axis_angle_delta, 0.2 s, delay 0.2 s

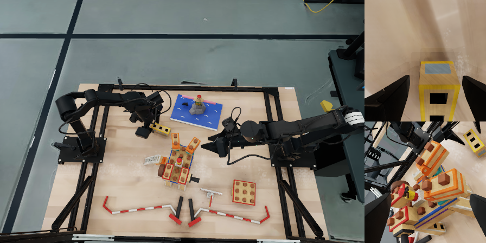R -21 -78 233, 5 90 -44, 62 -37 -69, 77. L 127 163 32, -9 -24 -97, 94 -35 0, 52. Camera -307 13 1034, 42 1 -91, 2 -100 0

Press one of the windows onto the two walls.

right position: 0.0 0.0 0.0; rotation: -0.31 0.37 0.87 0.1; gripper: 7.7
left position: 0.1 0.0 -0.1; rotation: 0.32 0.78 0.53 0.3; gripper: 0.0
